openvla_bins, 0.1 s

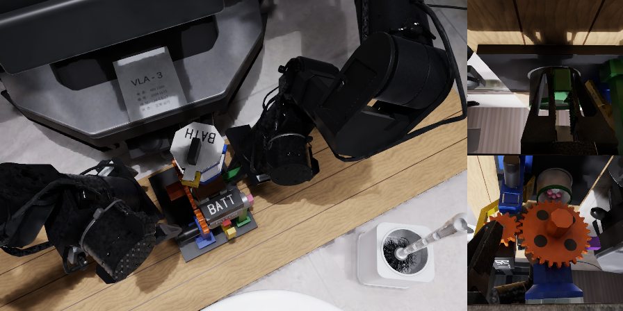R -118 64 641, 33 9 94, -62 -73 29, 100. L 0 33 775, -44 52 73, 45 83 -32, 11. Camera 912, 0 -35 -94

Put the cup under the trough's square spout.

128 128 128 128 128 128 254 128 128 128 128 128 128 0
